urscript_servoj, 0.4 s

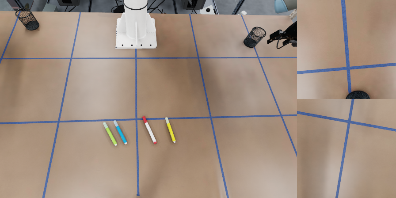R joints 88 -100 105 -95 130 -7, 422 -813 228, -3 -8 -100, 14 -99 7, 88. L joints -70 -59 -109 -100 -138 -9, 221 792 145, -28 0 -96, -10 -99 3, 87. Camera 849 -1 812, -41 7 -91, 5 100 5
servoj([1.5283, -1.7368, 1.8255, -1.6543, 2.2670, -0.1252]) # right
rq_move(0) # right
servoj([-1.2275, -1.0310, -1.8974, -1.7520, -2.4067, -0.1572]) # left
rq_move(2) # left

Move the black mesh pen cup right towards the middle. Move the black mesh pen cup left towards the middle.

servoj([-1.0206, -0.8061, -1.9053, -1.9869, -2.4533, -0.3943]) # left
rq_move(0) # left
